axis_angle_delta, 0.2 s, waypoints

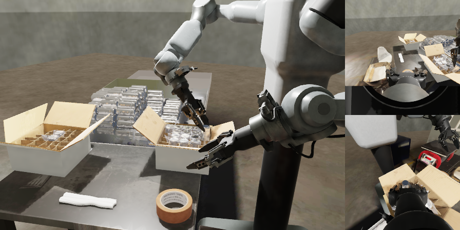R 274 -15 139, -56 43 -70, 59 81 2, 32. L 300 328 206, 79 -23 -56, -29 -96 -1, 89. Camera 283 920 553, 12 -92 -36, -99 -12 0

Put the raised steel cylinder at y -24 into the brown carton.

right position: -0.1 -0.1 -0.8; rotation: -0.95 -0.25 -0.20 0.2; gripper: 0.0
